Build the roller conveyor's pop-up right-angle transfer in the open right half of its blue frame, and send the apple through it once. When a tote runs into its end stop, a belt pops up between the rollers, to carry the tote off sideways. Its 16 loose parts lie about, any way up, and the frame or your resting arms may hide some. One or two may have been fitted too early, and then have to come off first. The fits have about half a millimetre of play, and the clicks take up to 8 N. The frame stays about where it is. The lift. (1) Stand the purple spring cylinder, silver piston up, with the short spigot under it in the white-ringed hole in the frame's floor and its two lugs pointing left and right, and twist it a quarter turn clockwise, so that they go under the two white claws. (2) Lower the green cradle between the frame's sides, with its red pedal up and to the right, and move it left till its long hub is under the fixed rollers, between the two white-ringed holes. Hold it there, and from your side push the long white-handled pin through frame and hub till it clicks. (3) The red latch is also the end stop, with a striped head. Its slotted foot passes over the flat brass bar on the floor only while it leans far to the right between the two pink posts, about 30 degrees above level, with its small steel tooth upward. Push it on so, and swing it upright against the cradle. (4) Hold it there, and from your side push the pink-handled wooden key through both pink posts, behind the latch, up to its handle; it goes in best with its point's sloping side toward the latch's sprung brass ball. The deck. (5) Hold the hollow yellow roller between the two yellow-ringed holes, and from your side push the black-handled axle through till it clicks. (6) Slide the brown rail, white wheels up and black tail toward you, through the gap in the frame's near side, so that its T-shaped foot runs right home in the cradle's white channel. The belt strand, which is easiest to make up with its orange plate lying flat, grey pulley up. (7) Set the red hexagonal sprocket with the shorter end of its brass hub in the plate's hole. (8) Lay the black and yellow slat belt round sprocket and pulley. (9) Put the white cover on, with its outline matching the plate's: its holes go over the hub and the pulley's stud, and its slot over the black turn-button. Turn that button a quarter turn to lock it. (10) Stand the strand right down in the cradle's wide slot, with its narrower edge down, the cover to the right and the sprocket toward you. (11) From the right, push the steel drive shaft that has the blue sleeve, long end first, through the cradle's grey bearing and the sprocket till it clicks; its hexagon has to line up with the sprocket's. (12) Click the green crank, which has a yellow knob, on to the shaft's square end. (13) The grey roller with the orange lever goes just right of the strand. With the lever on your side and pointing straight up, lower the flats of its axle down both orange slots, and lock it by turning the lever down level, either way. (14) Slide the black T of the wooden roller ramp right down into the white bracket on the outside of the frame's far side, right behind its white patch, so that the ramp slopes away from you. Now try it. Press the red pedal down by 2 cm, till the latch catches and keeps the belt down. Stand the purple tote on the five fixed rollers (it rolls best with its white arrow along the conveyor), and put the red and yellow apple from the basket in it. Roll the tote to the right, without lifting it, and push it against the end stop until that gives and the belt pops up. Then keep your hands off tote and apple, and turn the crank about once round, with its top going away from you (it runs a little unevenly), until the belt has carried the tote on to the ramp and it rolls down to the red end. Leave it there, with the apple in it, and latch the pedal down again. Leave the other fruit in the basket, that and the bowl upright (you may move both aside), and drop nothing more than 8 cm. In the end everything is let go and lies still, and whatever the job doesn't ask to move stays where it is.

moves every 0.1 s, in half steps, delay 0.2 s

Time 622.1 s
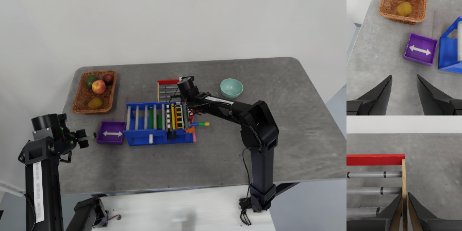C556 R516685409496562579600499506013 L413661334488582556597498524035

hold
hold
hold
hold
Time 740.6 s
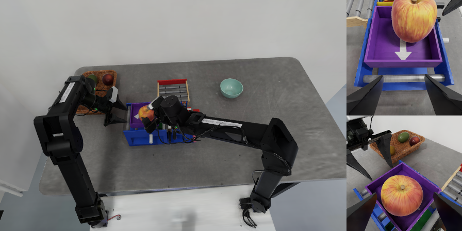C556 R475666367435550557565499576086 L449680371570572502505498400060

R503502496
hold
hold
hold
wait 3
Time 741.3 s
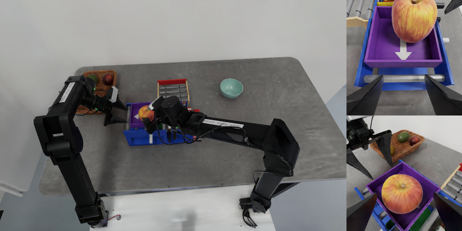C556 R476666366435550557565499576086 L449680371570572502505498400060

hold
L506502499
L512502500502498498500
L516504499
L519506497
L529506499
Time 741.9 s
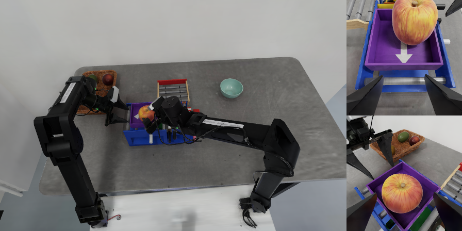C556 R476666366435550557565499576086 L450680371570572504506499400060

L536504500
L542502502
L540504501
L540504501
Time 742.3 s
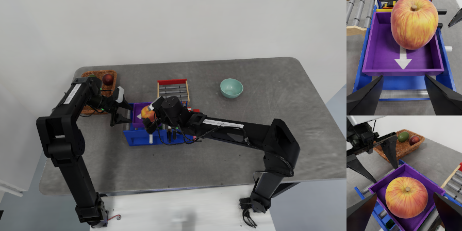C556 R476666366435550557565499576086 L456680371570571504506499400060

L540504503
R498504498 L542504504
R496504497 L542504504
R497506495 L542506504
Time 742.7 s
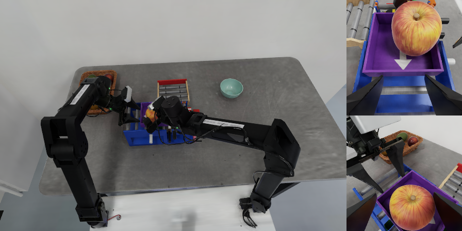C556 R476666367436550559567498575086 L464680371570571503506499400060

R497508493 L540506503
R497506493 L536506504
R497506493 L532504504
R496508491 L532504504
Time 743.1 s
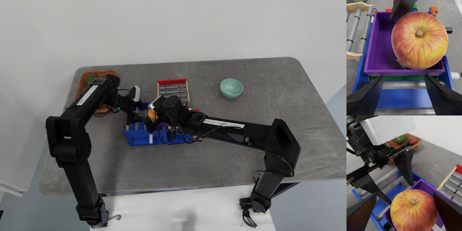C556 R477665367436549559567498574086 L472680372570572503506499400060

R492508488 L526502503
R488510486496494499500 L524500502
R487512483496492499500 L526500503
R487512483496492499500 L530500503503502494500
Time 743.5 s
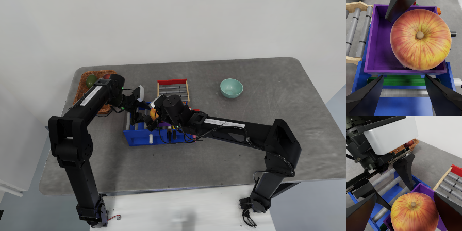C556 R478664369438548561569497572087 L474681372568573504508498400060

R485512481494490499500 L532498502503502494500
R484512479494490501500 L532496502501502494500
R482510478496488501500 L531496497501502494500
R478508476495488503500 L529494497499504492500
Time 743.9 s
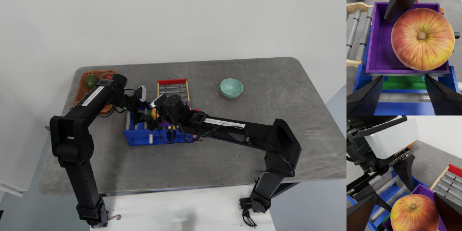C556 R479665370439549563570496571087 L476681373568573505508499400060

R476506475495486503500 L527492495499504492500
R474504475495486505500 L526490492499504492500
R474504475495486505500 L525490494499504492500
R474504475495486505500 L526490492499504492500
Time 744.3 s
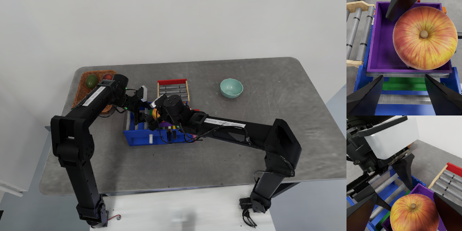C556 R480665370440549563571495570086 L477682374567574506509500400060

R474504475495486505500 L526490492499506492500
R474504475495486505500 L525490494499506492500
R474504475495486505500 L526490492499506492500
R474504475495486505500 L526490492499506492500
R474504475495486503500 L526490492499506492500
R474504475495486505500 L525490494501504492500
R474504475495486505500 L526490492499506492500
R474504475495486505500 L525490494499506492500
R474504475495486505500 L526490492499506492500
R474504475495486503500 L526490492502506490500
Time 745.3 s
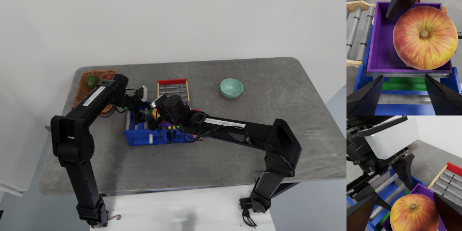C556 R480665370440549563571495570086 L477682374567574506509499400060

R474504475495486503500 L525490494502506490500
R474504475495486503500 L525490494501506492500
R474504475495486505500 L525490494499506492500
R474504475495486505500 L526490492499506492500
